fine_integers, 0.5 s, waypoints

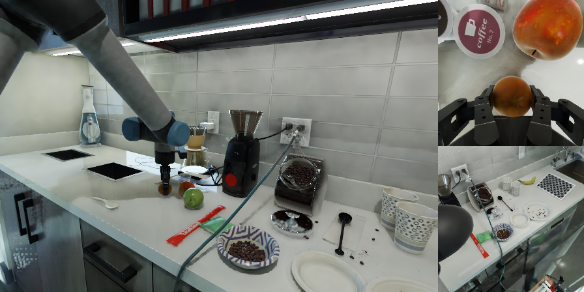R 577 113 29, 0 0 -100, -69 -73 0, 45. Camera 4 -458 378, 84 49 -21, 51 -86 4
57741,11332,2873,29181,-11568,-25,4463

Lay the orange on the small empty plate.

57504,9380,10981,29193,-11572,26,4441
